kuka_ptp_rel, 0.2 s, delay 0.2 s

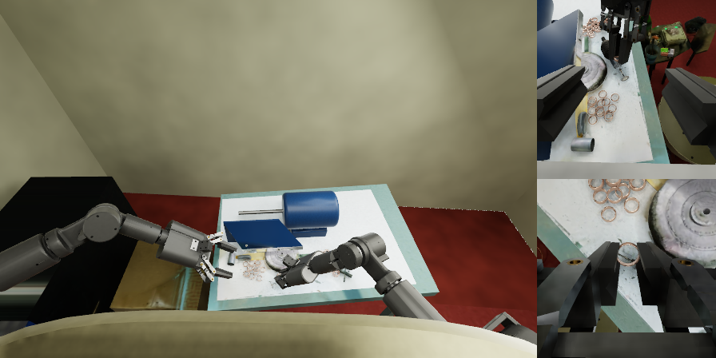R joints -75 91 59 -75 22 65 -24, 469 -26 71, 23 41 -88, 78 -62 -8, 14. L joints -109 -63 142 -102 -65 55 55, 447 120 209, 2 -75 -67, -99 5 -10, 61. Torso joints 433. Base. Camera 115 -2 894, 69 3 -72, 3 -100 -1

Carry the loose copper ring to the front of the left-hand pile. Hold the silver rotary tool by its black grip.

R: PTP_REL {A1 0.22, A2 2.51, A3 -2.34, A4 3.08, A5 -0.85, A6 -4.35, A7 -1.77}
R: GRIP(0.0)
L: GRIP(62.8)
